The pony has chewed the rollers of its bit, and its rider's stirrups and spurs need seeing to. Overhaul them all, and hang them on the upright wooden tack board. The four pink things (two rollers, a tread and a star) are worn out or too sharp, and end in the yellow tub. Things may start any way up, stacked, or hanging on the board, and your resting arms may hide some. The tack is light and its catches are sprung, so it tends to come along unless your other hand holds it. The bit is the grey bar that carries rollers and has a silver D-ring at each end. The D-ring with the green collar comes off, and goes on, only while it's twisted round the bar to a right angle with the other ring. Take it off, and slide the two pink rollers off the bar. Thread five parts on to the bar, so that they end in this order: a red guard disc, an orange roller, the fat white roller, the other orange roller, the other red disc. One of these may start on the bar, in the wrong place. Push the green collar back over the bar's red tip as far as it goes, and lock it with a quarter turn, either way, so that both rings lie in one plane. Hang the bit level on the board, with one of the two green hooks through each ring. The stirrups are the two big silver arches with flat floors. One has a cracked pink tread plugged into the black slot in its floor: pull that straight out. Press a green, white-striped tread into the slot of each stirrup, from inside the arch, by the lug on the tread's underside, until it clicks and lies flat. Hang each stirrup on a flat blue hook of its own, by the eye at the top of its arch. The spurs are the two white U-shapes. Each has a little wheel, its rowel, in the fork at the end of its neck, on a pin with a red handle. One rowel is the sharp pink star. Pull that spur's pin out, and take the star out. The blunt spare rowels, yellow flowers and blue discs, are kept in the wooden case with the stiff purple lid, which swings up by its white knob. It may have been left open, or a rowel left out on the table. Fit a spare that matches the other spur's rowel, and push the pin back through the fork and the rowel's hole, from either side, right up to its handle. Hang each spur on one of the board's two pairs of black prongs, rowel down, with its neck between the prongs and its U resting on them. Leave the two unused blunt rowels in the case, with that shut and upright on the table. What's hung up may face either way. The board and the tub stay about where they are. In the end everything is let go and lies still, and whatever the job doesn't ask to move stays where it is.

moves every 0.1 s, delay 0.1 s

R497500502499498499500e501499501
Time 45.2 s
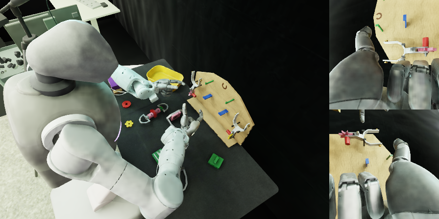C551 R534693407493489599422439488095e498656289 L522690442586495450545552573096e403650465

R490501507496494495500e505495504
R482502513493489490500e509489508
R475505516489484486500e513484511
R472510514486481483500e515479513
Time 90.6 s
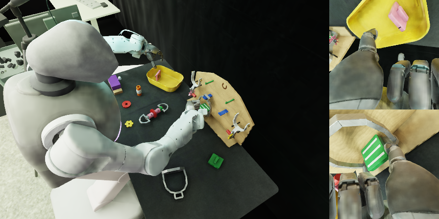C551 R557719429580533550552503414057e485673328 L488698511517598491542501591072e385638473

R499502499
R500502499
R500503499
R500502499
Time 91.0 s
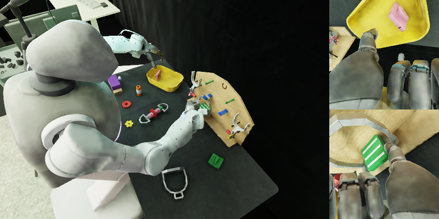C551 R557719429580533550552503414057e485673328 L488698511517598491542501591072e385638473

R500502499
R500502499
R500502499
R499502499500500500515
R499502499500500500515
R500503499499500500512
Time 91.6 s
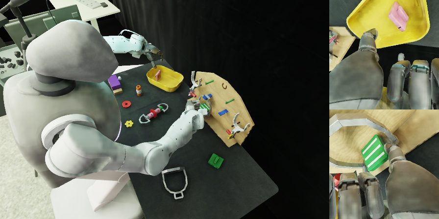C551 R557719429580532550552504414057e485673328 L488698511517598491542501591072e385638473

R500503498
R500503498
R500503498
R500503498
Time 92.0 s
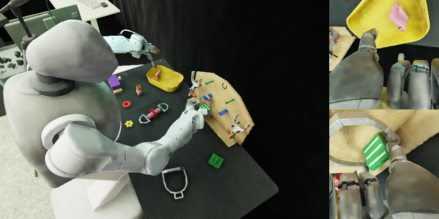C551 R557718429580532550552504414066e485673328 L488698511517598491542501591072e385638473

R498500497
R496496496
R494496495
R493497495
R492499494
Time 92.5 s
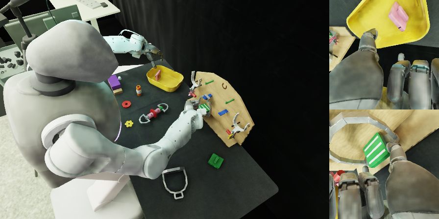C551 R555717428580533550552503415066e483675325 L488698511517598491542501591072e385638473

R491498494
R488489492
R486479490
R484473489
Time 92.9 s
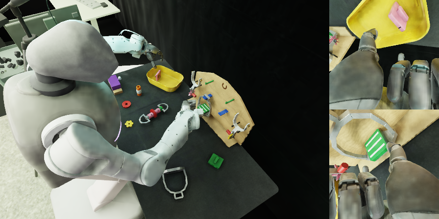C551 R550713425580533550552503415066e480678319 L488698511517598491542501591072e385638473

R482470488
R481467487
R480464487
R479462486e508494474
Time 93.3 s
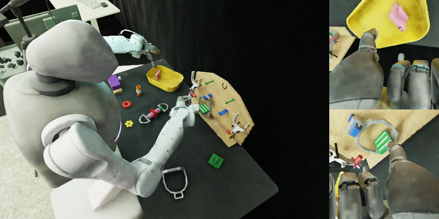C551 R542699420580533550552503415066e478681311 L488698511517598491542501591072e385638473

R478462486e513490473
R489480491
R498497498
hold
